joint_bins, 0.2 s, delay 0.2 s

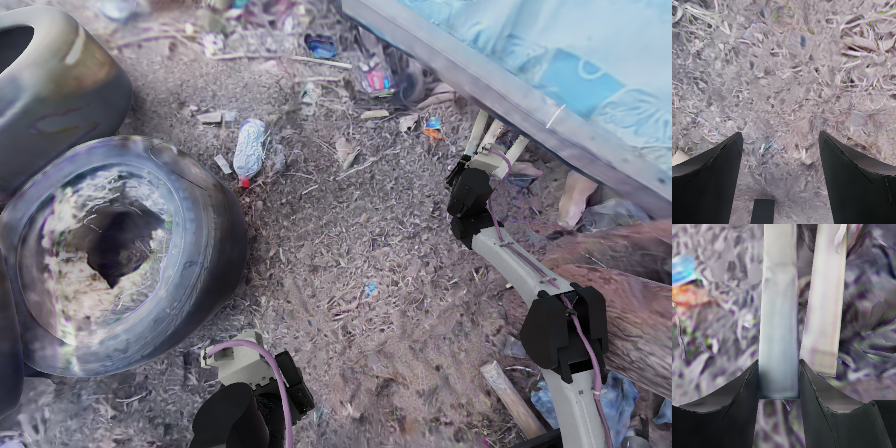R joints -6 169 126 24 35 10, 681 -394 41, 71 -65 -26, -67 -74 2, 27. L joints -5 95 82 -52 -5 -8, 364 211 241, 41 5 -91, 9 -100 -1, 57. Camera 494 36 719, 21 -2 -98, -33 -94 -5

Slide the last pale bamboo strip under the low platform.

127 136 144 120 128 127 0 128 128 128 128 128 128 167
